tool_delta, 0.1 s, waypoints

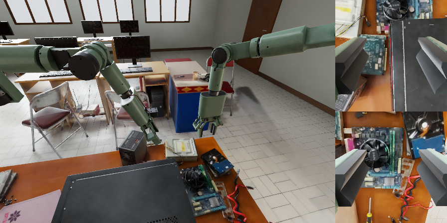R 173 468 526, 0 100 -1, 97 0 24, 49. L -40 406 440, 41 91 7, 18 0 -98, 49. Base. Head 0 34. Camera 726, 0 56 83, 100 -1 0

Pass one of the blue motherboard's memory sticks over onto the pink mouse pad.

R499501500500500500501 L499501500499499500501 B510501495
